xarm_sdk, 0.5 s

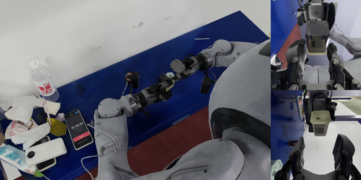R 346 -108 149, 23 97 0, 0 0 100, 69. L 317 -55 150, -24 -97 0, 0 0 100, 45. Camera 39 379 868, 41 -38 -83, -68 -73 0
right.set_servo_cartesian([346.4, -108.3, 149.0, 90.0, -0.1, 166.9])
right.set_gripper_position(489)
left.set_servo_cartesian([316.6, -54.9, 149.7, 90.1, 0.2, -14.1])
left.set_gripper_position(320)

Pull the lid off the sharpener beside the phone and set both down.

right.set_servo_cartesian([352.0, -90.1, 148.7, 89.9, -0.1, 167.1])
right.set_gripper_position(482)
left.set_servo_cartesian([317.8, -54.5, 149.9, 90.0, 0.2, -14.0])
left.set_gripper_position(0)
